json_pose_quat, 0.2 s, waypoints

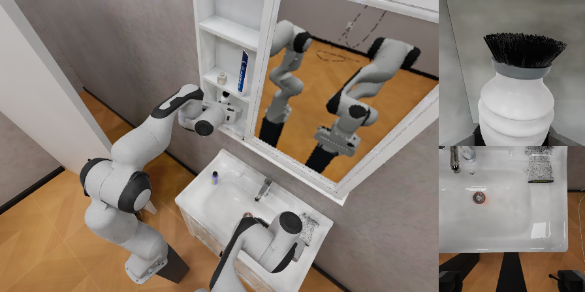R 333 -221 308, 2 0 -100, 0 -100 0, 78. L 666 295 512, 87 33 -37, 35 -94 -2, 33. Camera 49 -179 1224, 46 38 -81, 63 -77 0
{"right": {"position": [0.333, -0.221, 0.308], "rotation": [0.001, -1.000, 0.000, -0.008], "gripper": 0.078}, "left": {"position": [0.666, 0.295, 0.512], "rotation": [0.105, -0.816, -0.141, -0.550], "gripper": 0.033}}

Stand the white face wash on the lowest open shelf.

{"left": {"position": [0.667, 0.296, 0.508], "rotation": [0.101, -0.817, -0.136, -0.551], "gripper": 0.020}}
